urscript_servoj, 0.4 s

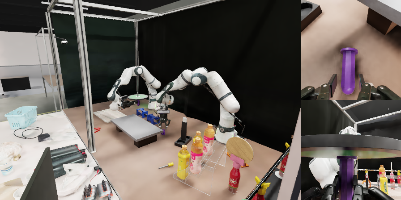R joints -1 42 9 -106 77 68 -148, 443 -185 254, -47 83 29, 87 49 1, 28. L joints -45 36 -23 -110 50 113 -148, 325 89 31, 36 45 -82, 76 -65 -2, 44. Camera 1284 1222 755, -56 -78 -28, -82 58 0
servoj([-0.0192, 0.7385, 0.1602, -1.8569, 1.3404, 1.1920, -2.5879]) # right
rq_move(174) # right
servoj([-0.7921, 0.6330, -0.4027, -1.9219, 0.8734, 1.9809, -2.5891]) # left
rq_move(127) # left

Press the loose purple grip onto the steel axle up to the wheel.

rq_move(255) # right
servoj([-0.8046, 0.6281, -0.3654, -1.9629, 0.9211, 2.0292, -2.6065]) # left
rq_move(126) # left
